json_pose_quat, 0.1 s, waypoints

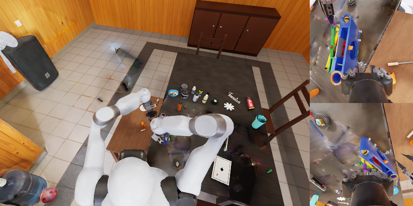R 440 -197 157, 39 -31 -86, 62 78 0, 13. L 554 -81 78, -20 -27 -94, -24 94 -22, 35. Camera -119 -62 1162, 63 -1 -77, 1 -100 2
{"right": {"position": [0.440, -0.197, 0.157], "rotation": [0.245, 0.318, 0.912, -0.087], "gripper": 0.013}, "left": {"position": [0.554, -0.081, 0.078], "rotation": [0.114, 0.108, -0.979, 0.127], "gripper": 0.035}}

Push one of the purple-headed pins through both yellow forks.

{"right": {"position": [0.440, -0.198, 0.146], "rotation": [0.244, 0.320, 0.911, -0.086], "gripper": 0.000}, "left": {"position": [0.554, -0.082, 0.077], "rotation": [0.115, 0.108, -0.979, 0.127], "gripper": 0.036}}
